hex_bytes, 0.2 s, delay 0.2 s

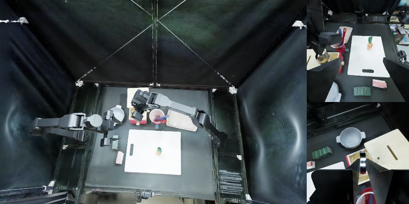R -112 1053 403, -56 81 15, 37 8 93, 10. L -191 955 234, 77 64 0, -1 0 -100, 85. Camera 1250, -1 92 39, 100 1 0

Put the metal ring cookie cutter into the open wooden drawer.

79E80287D8008007D6FFF800800800800800800033
